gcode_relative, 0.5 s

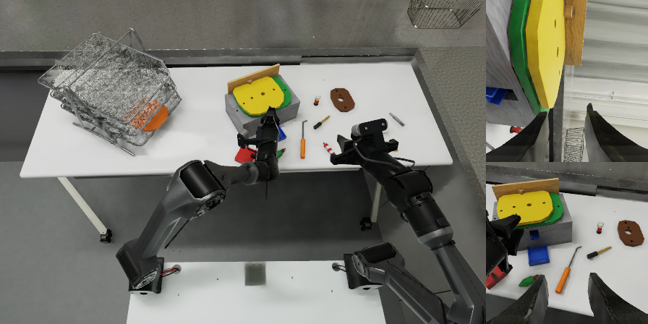R 261 -228 285, 85 20 -48, 23 -97 1, 32. L 443 -65 145, 98 -16 -10, 11 6 99, 31. Camera -141 47 895, 49 -2 -87, -3 -100 1

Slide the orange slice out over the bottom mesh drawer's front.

T1 G91 G1 X0.0 Y0.0 Z0.0 A0.0 B0.0 C0.0 S32.5
T2 G91 G1 X-6.2 Y58.3 Z4.5 A-3.0 B5.4 C4.5 S32.5
